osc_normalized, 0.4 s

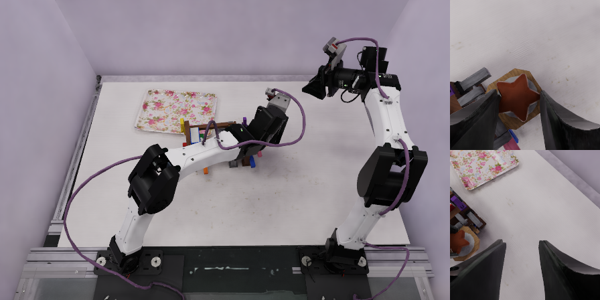R 470 -241 275, 55 75 -37, 79 -62 -7, 35. L 379 -128 160, 77 -38 -52, -45 -89 0, 45. Camera -189 24 952, 53 -1 -85, 0 -100 0

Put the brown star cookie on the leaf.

[0.000, 0.000, 0.000, 0.000, 0.000, 0.000, 0.17, -0.003, 0.005, -0.044, 0.010, -0.001, 0.000, 1.00]
